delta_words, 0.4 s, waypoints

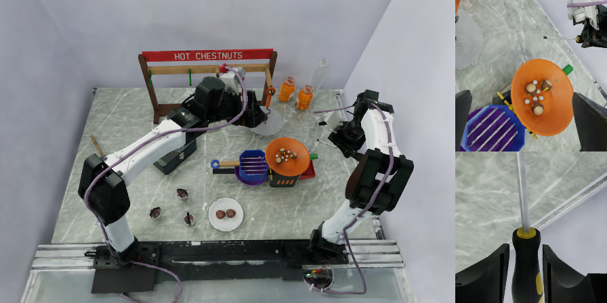R 450 813 506, 1 98 18, 61 -15 78, 26. L 97 652 535, 78 31 54, 62 -50 -60, 88. Camera 953, 3 85 52, 100 -3 0

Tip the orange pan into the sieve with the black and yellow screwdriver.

R right 5 up 40 near 15 ccw 23 tipright 4 close 26 L up 1 tipaway 0 open 1
